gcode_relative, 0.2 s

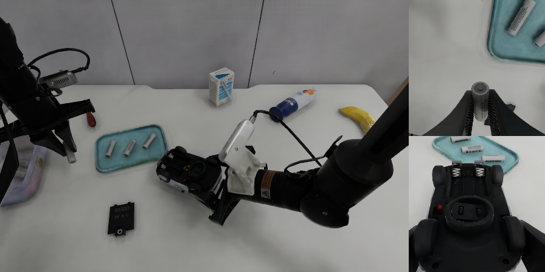R 243 -24 68, 45 75 -49, 87 -48 8, 80. L 286 254 116, -4 -10 -99, 45 -89 7, 13. Camera 3 -15 465, 66 -2 -75, -2 -100 1

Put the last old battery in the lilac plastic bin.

T1 G91 G1 X0.0 Y0.0 Z0.0 A0.0 B0.0 C0.0 S38.5
T2 G91 G1 X-3.2 Y50.6 Z-1.6 A1.3 B-1.3 C-9.3 S0.0
